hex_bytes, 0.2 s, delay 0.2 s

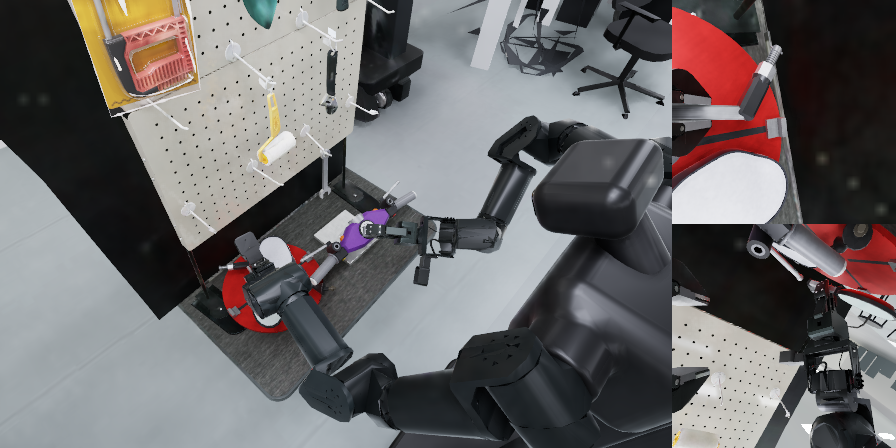R 86 827 625, -99 -8 7, 3 -86 -52, 52. L -217 973 573, -37 77 53, 81 -1 58, 13. Camera 1069, 0 79 62, 100 0 0

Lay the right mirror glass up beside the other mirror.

8008008008008008008137DA7F283D800800800FFF
